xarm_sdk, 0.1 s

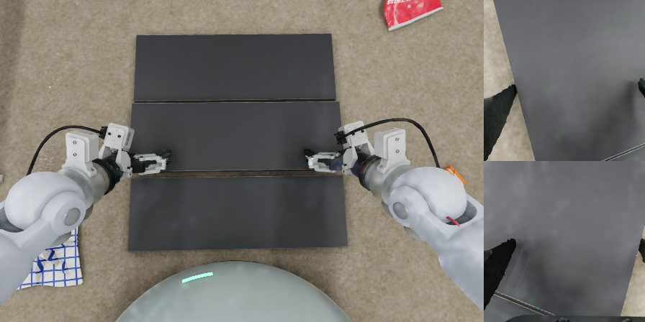R 427 -252 32, 50 24 -83, 22 -97 -15, 101. L 459 146 33, 46 -31 -83, -35 -92 15, 101. Camera 287 -38 732, 17 -3 -99, -9 -100 2
right.set_servo_cartesian([427.2, -252.0, 31.7, -170.0, -32.2, 7.2])
right.set_gripper_position(850)
left.set_servo_cartesian([459.0, 146.2, 32.8, 170.1, -32.4, -15.6])
left.set_gripper_position(850)

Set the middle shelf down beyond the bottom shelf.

right.set_servo_cartesian([431.1, -228.6, 27.4, -167.1, -33.0, 6.7])
left.set_servo_cartesian([456.7, 120.9, 27.8, 167.1, -33.1, -14.9])
